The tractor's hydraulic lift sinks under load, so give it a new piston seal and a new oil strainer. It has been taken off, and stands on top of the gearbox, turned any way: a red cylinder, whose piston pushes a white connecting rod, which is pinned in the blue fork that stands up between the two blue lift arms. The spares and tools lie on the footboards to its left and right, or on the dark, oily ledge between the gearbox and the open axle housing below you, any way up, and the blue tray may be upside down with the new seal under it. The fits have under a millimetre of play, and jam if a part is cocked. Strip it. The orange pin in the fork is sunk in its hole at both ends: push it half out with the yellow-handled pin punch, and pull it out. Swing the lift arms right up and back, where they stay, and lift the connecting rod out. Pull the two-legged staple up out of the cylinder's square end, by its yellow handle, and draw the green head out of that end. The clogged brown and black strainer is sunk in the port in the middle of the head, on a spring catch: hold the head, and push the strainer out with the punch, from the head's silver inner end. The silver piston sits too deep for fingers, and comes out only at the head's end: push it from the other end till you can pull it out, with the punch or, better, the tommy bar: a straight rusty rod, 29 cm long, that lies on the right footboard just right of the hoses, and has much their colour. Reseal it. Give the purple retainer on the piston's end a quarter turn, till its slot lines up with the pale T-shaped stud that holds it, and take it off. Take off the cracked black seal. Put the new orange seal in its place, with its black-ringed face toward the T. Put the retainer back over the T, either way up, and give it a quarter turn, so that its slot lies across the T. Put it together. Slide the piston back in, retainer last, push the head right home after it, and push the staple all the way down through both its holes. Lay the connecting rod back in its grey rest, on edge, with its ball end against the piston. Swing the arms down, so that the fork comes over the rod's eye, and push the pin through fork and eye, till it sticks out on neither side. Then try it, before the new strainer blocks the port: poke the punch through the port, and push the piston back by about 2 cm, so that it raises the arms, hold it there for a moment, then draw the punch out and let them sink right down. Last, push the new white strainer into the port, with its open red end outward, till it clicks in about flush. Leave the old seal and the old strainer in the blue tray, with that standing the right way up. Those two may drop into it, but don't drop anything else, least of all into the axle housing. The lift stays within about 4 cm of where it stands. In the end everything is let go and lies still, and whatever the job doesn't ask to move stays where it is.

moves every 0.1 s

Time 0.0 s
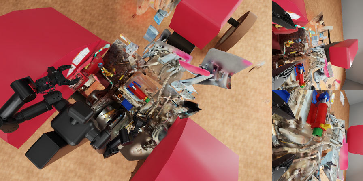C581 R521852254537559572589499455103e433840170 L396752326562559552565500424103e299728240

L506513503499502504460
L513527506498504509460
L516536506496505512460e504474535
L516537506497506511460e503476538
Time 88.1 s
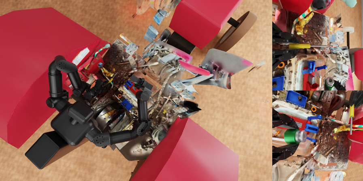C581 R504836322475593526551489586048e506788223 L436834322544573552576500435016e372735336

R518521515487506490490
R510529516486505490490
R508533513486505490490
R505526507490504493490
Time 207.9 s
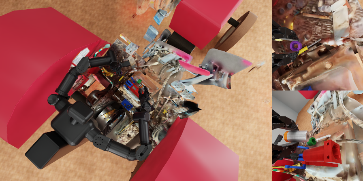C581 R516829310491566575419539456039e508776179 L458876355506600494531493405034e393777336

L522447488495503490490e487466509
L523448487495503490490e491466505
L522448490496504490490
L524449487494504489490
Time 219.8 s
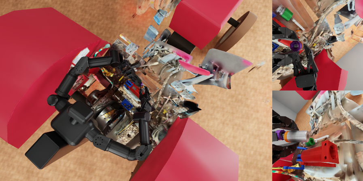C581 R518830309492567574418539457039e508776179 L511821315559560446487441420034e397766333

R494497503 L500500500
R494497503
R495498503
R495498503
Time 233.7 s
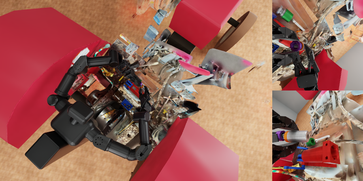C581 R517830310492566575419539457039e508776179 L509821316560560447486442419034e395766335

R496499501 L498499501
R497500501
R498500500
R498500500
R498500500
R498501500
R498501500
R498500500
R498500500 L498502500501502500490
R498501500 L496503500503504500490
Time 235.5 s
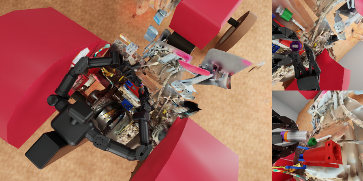C581 R516829310491565575419539456039e508776180 L510823314558561446484444419034e397766333

R500503498 L503506498
R499502499 L501505499
R498501500 L500505499
R497501500 L500505499
R497501500 L500504499
R497501500 L499504499
R497501500 L499504499
R497501500 L499504499
R497501500 L499504499
R497501500 L499504499505505496490
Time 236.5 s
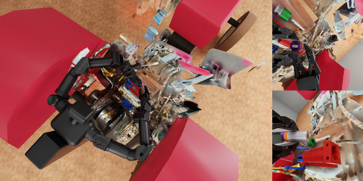C581 R517829310492566575419539457039e508776180 L511824314558561446482445418034e397766333

R497501500 L500504500510510491490
R497501500 L499504500512512490490
R496501500 L499504500512512491490
R496501500 L498504500512512491490
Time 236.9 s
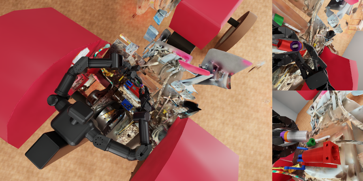C581 R517829310492566575419539457039e508776180 L512824314558561446461463416034e394766335

R496501500 L499504500512512490490
R496501500 L499504500512512490490
R496501500 L499504500512511490490
R495501501 L499504500511511491490
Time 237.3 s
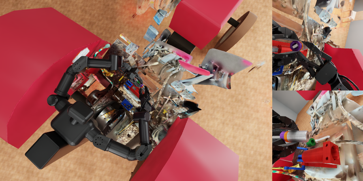C581 R517829310492566575419539457039e508776179 L512824314558561447442485420034e392766337

R495501501 L498504501511512491490
R495501500 L499504501512512490490
R495501500 L499504501511511490490
R495501500 L499504500511511491490
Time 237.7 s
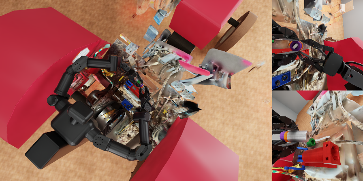C581 R517829310492566575419539457039e508776179 L512824314558562447428507431034e391767338

R495501500 L499504500511511491490
R495501500 L499504500511511490490
R495501500 L499504500511511490490
R495501500 L499504501511511490490
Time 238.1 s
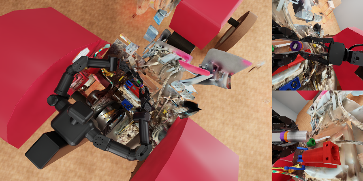C581 R517829310492566575419539457039e508776179 L512824314559562447422527444034e390768338

R495501500 L500503501511512491490
R496501500 L500503500511511491490
R497501500 L501503500511511490490
R497501500 L501503500511511490490
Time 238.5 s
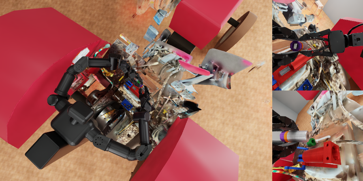C581 R517829310492566575419539457039e508776179 L512824314558562447419549468034e391770337

R497502500 L501503500510511490490
R497502500 L501503500506506494490
R497502500 L501504500
R496502500 L501504500
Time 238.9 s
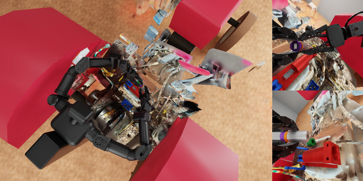C581 R517829310492566575419539457039e508776179 L512823314559561447421557478034e393771336

R496502500 L500504500
R496502500 L500504500
R496501500 L500503500
R496501500 L500503500
R496502500 L500504500
R496502500 L500504500500500501519
R496501500 L500503500500500501519
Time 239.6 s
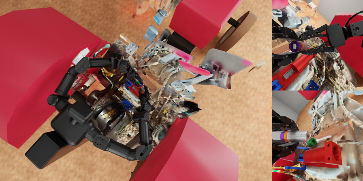C581 R516829311491565575419539456039e508776180 L512824314559562447421557478041e393771336

R498503498 L500503500500500500516
R502503497 L500502500500500500506
R504504497 L500502501
R504504497 L499501502
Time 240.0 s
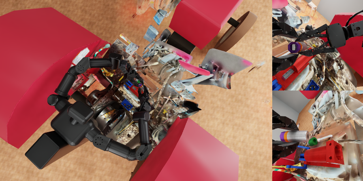C581 R515828311490565575419539456039e508776180 L512824314558562447421557478052e393771336

R504504497 L499501502
R504504496 L499501502
R504504496 L494496506
R504504496 L489490511
R505505496 L487486515
R505505496 L487485514
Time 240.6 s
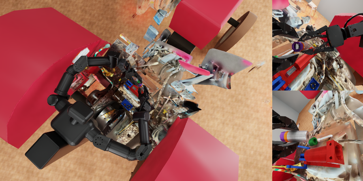C581 R515828311490565575419539456039e508776179 L508821317558562447420556478052e389769338

R515500487499508503490 L483485515500497506500
R525495476500514506490 L478484517501494513500
R523494479500512504490 L484485513501496509500
R520497481500512504490 L483483514501496509500
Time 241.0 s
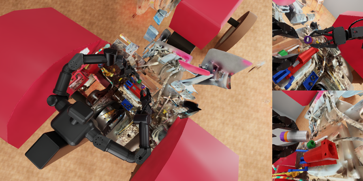C581 R521826305496564577411533468039e506774174 L501816322552570450414544473052e385761340

R519499479501515507490 L476486518501493514500
R517501483500511504490 L484485513501495508500
R514505483500510504490 L484484512501495508500
R514506481500513507490 L475486516501493513500
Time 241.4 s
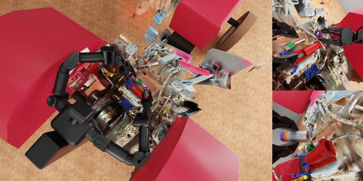C581 R526825299504562578405526484039e505773169 L492812327543578454411529466052e381754341

R514506483499511505490 L483485513501495508500
R512505486500511505490 L483484514501494507500
R512507484500513507490 L475485516500491511500
R512508484499511505490 L480483515501493508500
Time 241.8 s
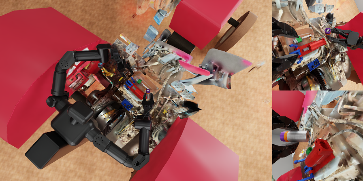C581 R530826295511562578402519499039e503772166 L485807332536583458411518458052e378747340

R511508485499510505490 L480483514501493507500
R510508484500512507490 L474484516500490509500
R510509485500511506490 L477483515501491507500e487477494
R510509486499511505490 L477482515501492506500e486477493
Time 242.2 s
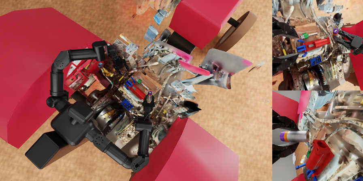C581 R533827290518562577402510515039e501772163 L475800337531587462415507447052e372739338

R509510486499513507490 L473482517502490507500
R509510486499511506490 L476481516502490506500
R510510486499511506490 L475481514502490506500
R509511486499513507490 L472481514502489506500
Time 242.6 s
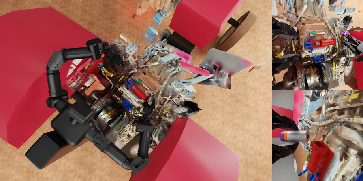C581 R536829286524563574405501531039e501772162 L464794343527591468423500436052e367732336

R508511487499512506490 L474482513501490505500
R507511488499511506490 L474481513502489504500
R506512487500512507490 L471482514503487504500
R506511488499511506490 L475482512503489503500
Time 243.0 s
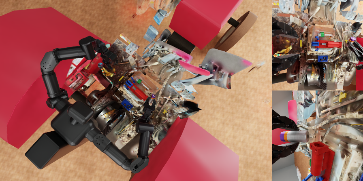C581 R538830284530564571411493545039e500772161 L455788347525593473434496425052e360727334

R505513488499511507490 L475482511503489503500
R505512489500513508490 L471481511503487504500
R505512489499511506490 L476483509502490503500e486483486
R504512489498511506490 L475483508503489503500e486483485
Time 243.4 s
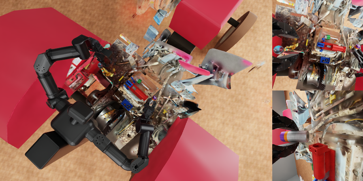C581 R540833281536567565422484560039e500772160 L443781351523595481448495414052e354720329

R503512489499513508490 L470482511504486504500
R501511492499509506490 L479483507503490502500
R501512492499510506490 L491491504502496501500
R502513491500515509490 L497499501
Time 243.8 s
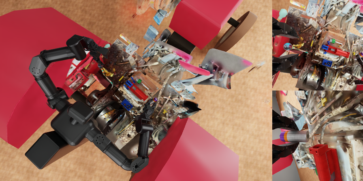C581 R542835278540570559436476573039e500772161 L437777354522597486458497409052e350717325

R501514491500516510490
R501514492499516509490
R500514493499516509490
R498514494500515509490
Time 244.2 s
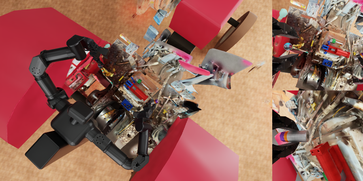C581 R543838276544575549459468586039e501774162 L437777354522597486458497409052e350717325

R499513493500515509490
R499513493500516510490
R499513495500515510490
R498513496500515509490
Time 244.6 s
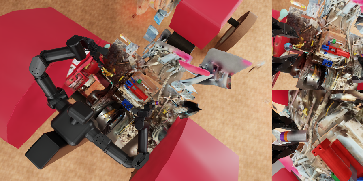C581 R544841274544580540486463592039e502775165 L437777354522597487458497409052e350717325

R499512496500516509490
R497512496500515509490
R497512496500515509490
R497512497500515510490e503513510
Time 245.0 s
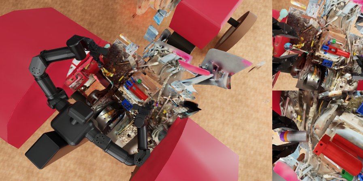C581 R543844273542586530513461591039e504777169 L436777354522597487458497409052e350717325

R498511498501515510490e503514511
R499513497501516510490
R498514496500516510490
R497511498501515509490
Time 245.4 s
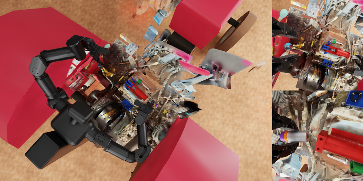C581 R542847272536590524537463585039e505781173 L436777354522597487458497409052e350717325

R496511499501515509490
R496511500500514509490
R497508501500508506490
R497506501500505504490
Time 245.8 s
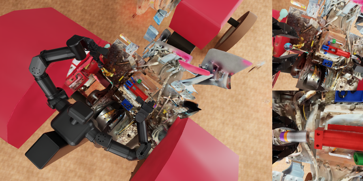C581 R540850272529594519557468576039e507784178 L436777354522597487458497409052e350717325

R497506500500505504490
R496507501500505504490
R497506500499505504490
R496506501499505504490
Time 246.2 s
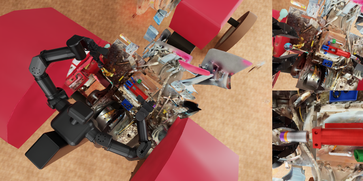C581 R539852273524596516565471571039e507786181 L436777354522597487458497409052e350717325

R497505501500504503490
R499503501
R501502499
R501503498
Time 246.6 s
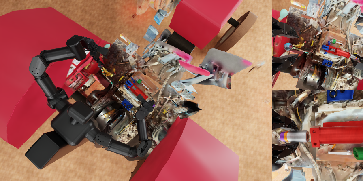C581 R538852273523596516567472569039e507786182 L436777354522597487458497409052e350717325

R501503498
R501503498
R501503498
R501503498
R501502499
R501501499
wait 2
R499500501
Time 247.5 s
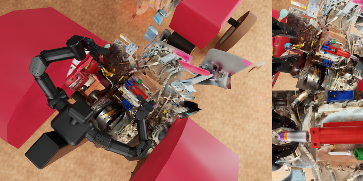C581 R538853273523596516567473569039e507787182 L436777354522597487458497409052e350717325

R497500502499499499490
R495500504
R494499505500498500490
R494498505
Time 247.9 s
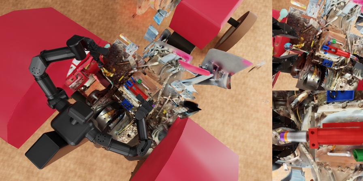C581 R537853274523596516566473570039e508787183 L436777354522597487458497409052e350717325

R495498504
R495499505
R495500505
R494500506
